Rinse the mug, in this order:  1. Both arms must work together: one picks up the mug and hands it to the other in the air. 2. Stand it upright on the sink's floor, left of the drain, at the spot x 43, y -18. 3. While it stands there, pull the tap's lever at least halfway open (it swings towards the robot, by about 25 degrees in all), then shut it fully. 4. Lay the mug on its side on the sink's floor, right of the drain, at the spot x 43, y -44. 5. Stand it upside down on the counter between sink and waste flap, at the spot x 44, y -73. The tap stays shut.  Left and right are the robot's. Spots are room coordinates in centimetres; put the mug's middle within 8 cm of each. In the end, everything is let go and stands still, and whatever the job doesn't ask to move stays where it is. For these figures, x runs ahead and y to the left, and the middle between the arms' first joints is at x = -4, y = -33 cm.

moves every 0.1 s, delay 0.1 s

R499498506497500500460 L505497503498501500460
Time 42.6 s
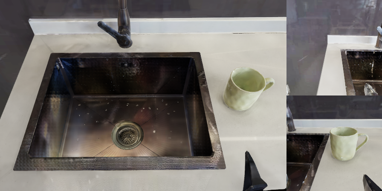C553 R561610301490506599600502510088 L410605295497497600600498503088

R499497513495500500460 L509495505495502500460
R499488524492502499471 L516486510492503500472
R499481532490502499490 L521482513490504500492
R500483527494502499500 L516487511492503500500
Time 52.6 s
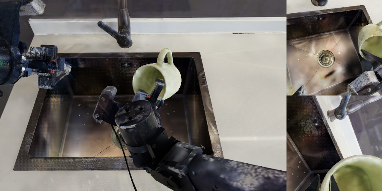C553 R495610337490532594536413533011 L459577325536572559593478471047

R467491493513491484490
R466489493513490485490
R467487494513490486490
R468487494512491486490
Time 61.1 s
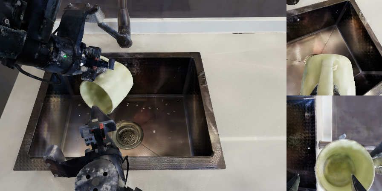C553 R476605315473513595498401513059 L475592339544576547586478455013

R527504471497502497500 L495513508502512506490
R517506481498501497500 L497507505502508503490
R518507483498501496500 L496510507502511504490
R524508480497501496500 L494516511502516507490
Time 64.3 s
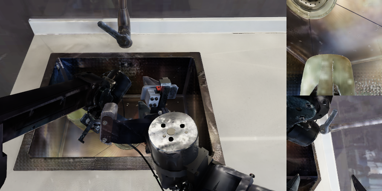C553 R498592327472520594516405525059 L462656347472590533449515416013

R507493529495498507500 L489511500504509516490
R500499531495498507500 L489512500504509516490
R495502535496499508500 L489512501505509516490
R493504533496499508500 L489511501504509516490
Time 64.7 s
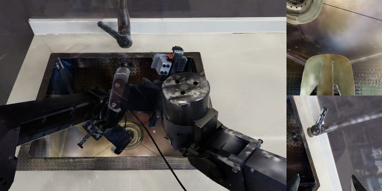C553 R501589340471521593525408529059 L462662346465585539436509424013

R492505533497500508500 L489511501504507515490
R489505535498501509500 L489512501504506514490
R487507536498501509500 L489514501504505513490
R484508534499502509500 L490515501504503510490
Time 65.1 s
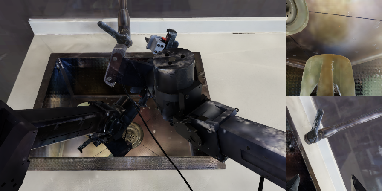C553 R497591353470522593535412532059 L461669345461580545427503431013

R482509533500502510500 L490515502504501508490
R482511534500503510500 L490515503504500508490
R488508521500502507500 L490507502503499507490
R487508520500502507500 L490503501503499507490
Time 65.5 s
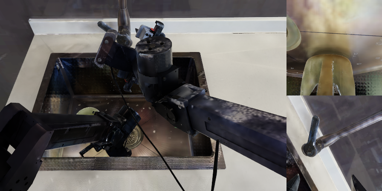C553 R490595365471520594545416532059 L461676345460578547425501434013

R484509525501504508500 L491504500501499505490
R480514530501505509500 L491507500501498505490
R485513520500503507500 L492506498500498504490
R486509518500502507500 L492505497499499503490
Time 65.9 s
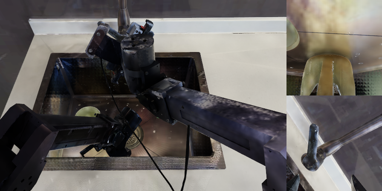C553 R484599374474517595553421529059 L461677346457576549425501434013

R487505519501503507500 L493505496
R487509518501503506500 L494504496
R489511514500502505500 L494504495
R491508512500502504500 L494504495
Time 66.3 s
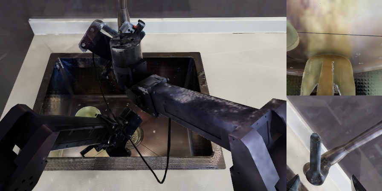C553 R479602380476514596560425526059 L461677346457575550425500434013

R494504509500502503500 L494504496
R495504507 L494504496
R495506506499501502500 L494504496
R495507506 L494504495
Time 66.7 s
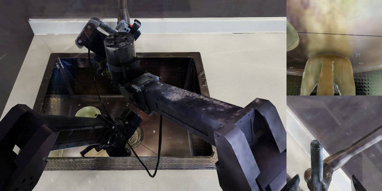C553 R476603384477512597564427524059 L461677346457575550425500434013

R495508506499501502500 L494504495
R495508506 L494504496
R496507505 L494504496
R497505503 L494504496
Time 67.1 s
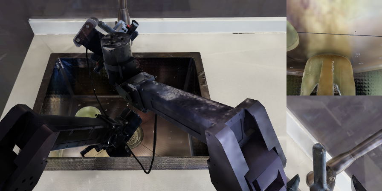C553 R475604386478512597565428524059 L461677346457575550425500434013

R499504501 L494504495
R499503500 L494504495
R499503500 L495504496
R499503500 L495504496
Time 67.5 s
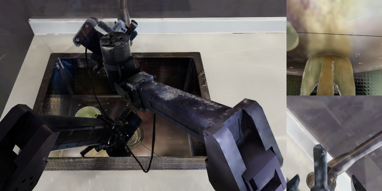C553 R474604386478512597565428524059 L461677346457575550425500434013

R500503501 L495504496
R500503501 L495504496
R500503500 L495504496
R500504500 L495503496
R500504501 L496503496
R500504501 L497503497
R500504500 L498503497
R500504500 L498503497
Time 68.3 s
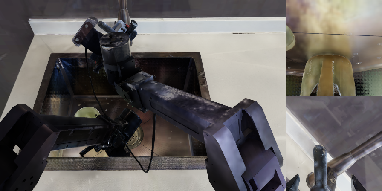C553 R474604386478512597565428524059 L460677346456575550425499434013

R499504500 L498503497
R500504501 L498503497
R500504501 L498503498
R500504500 L499502498
R500504500 L499502498
R500504500 L499503498
R500504501 L499502498
R500504501 L499502498
R498505507499500501490 L499503498499500500535
R496507514499500501490 L499502498499500500535
R495510518499500500494 L499501499499500500527
R495511517 L503496503502500499507
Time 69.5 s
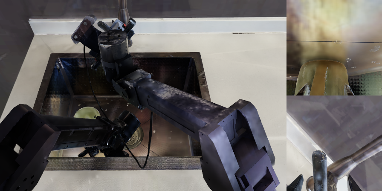C553 R473604389478511597566429523050 L458679344455576547426497433043

R496510514 L504495504
R497508512 L505495504
R497506507 L505495504
R497506506 L504494504
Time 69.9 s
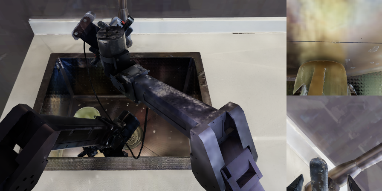C553 R472606394479511597566429523050 L458679344455576547426497433046

R497506507 L504494504
R497506508 L504495504
R498508508 L504495504
R498507507 L505494504
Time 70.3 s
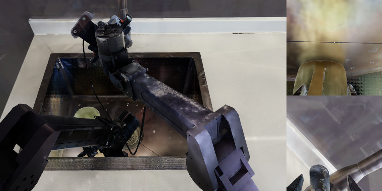C553 R471607397479511597567429523050 L458680344455576547426497433046

R499506504 L505494504
R499505502 L504494505
R499504501 L504494505
R500504501 L504494504
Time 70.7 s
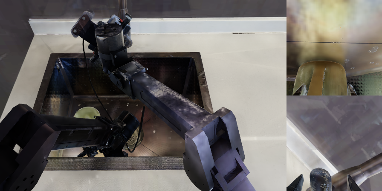C553 R470608398479512597566429523050 L458680344455576547426497433046

R500504501 L505494504
R500504501 L505494505
R500504501 L504494505
R500504501 L504494505
R500504501 L505494504
R500504501 L505494504
R500503500 L504494505
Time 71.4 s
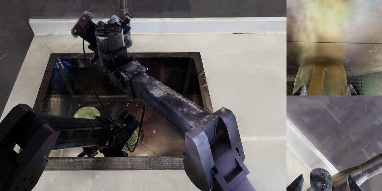C553 R470608398479512597566429523050 L458680344455576547426497433046

R499502500 L504494505
L505494504
L505494504
L504494505
L504494505
L504494504
R500500500500500500460 L505494504
R500500499500500500460 L505494504
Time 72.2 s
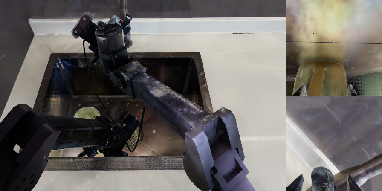C553 R471609398479512597566429524044 L458680344455576547426497433046

R500500500500500500463 L504494505
R500499500500500500482 L504494505
R500499500500500500482 L505494505
R500500500500500500481 L505494505
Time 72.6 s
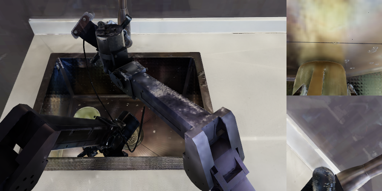C553 R470609398478513597566429524019 L458680344455576547426497433046

R501500496 L505494505
R502501493 L504494504
R502502490 L504494504
R503502490 L503495504
R503502490 L503495504
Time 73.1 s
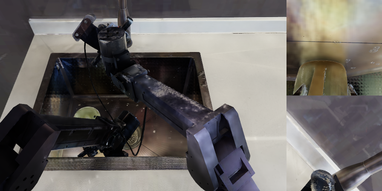C553 R471610396477512596566429525019 L458679344455576547426497433046

R502501491 L503495504
R502501491 L503495504
R502501490 L503495504
R501500491 L503495504
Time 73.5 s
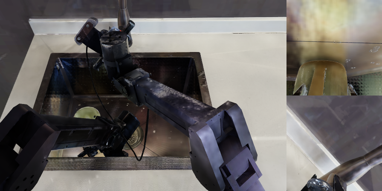C553 R472611394477512596565429525019 L458679344455576547426498433046

R499498494 L502496503
R498497495 L502496502
R498497495 L501497501
R498497495 L501497501
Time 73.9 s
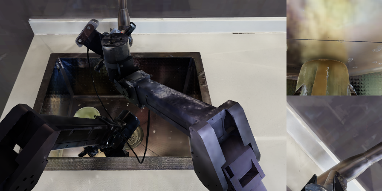C553 R473611394477512596565428525019 L459679345455576548426499433046

R498497495 L501497501
R498496495 L501497501
R498497495 L501497501
R498497495 L501497501
R498497495 L500497501
R498497496 L500498501
R498497496
R498497495
R498497495
R497495498 L501497501
R496494501 L501496502
R494493506 L501495503
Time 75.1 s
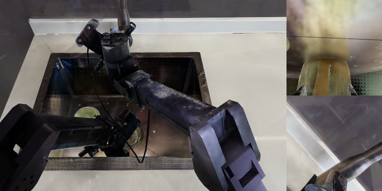C553 R473611394478514597565429525019 L459678346455575548426499433046

R493491509 L501495502
R495492508 L500497501
R496494507
R496495508
